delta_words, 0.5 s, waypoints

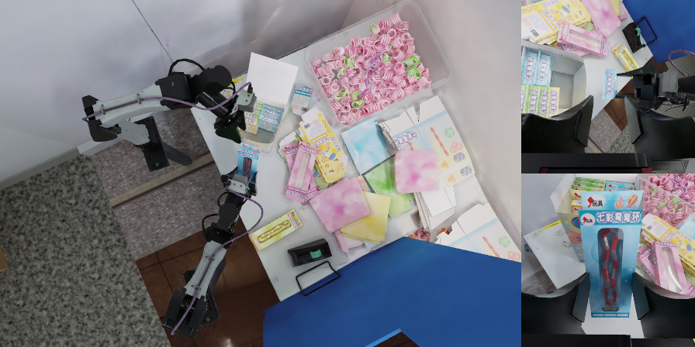R -49 1108 84, 30 20 93, 95 -9 -29, 61. L -60 978 191, 72 50 -49, -24 -48 -84, 50. Camera 1284, 0 100 7, 100 0 0

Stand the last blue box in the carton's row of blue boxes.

R right 3 up 25 away 7 tipaway 6 tipright 3 close 11 L right 1 down 2 near 1 tipaway 0 open 1
